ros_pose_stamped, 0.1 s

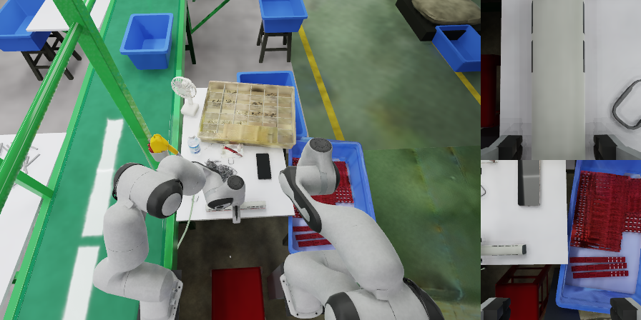R 326 -305 297, -2 0 -100, -1 -100 0, 78. L 342 -31 24, 0 1 -100, 100 1 0, 55. Camera -92 -24 1217, 51 -3 -86, -5 -100 1
right_pose: {position: {x: 0.3256, y: -0.3046, z: 0.2972}, orientation: {x: 1.000, y: -0.004, z: -0.008, w: 0.002}}
right_gripper: {position: 0.0779}
left_pose: {position: {x: 0.3424, y: -0.0310, z: 0.0235}, orientation: {x: -0.703, y: -0.711, z: -0.003, w: 0.002}}
left_gripper: {position: 0.0550}

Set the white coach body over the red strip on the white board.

right_gripper: {position: 0.0780}
left_pose: {position: {x: 0.3424, y: -0.0331, z: 0.0583}, orientation: {x: -0.703, y: -0.711, z: 0.002, w: 0.004}}
left_gripper: {position: 0.0667}
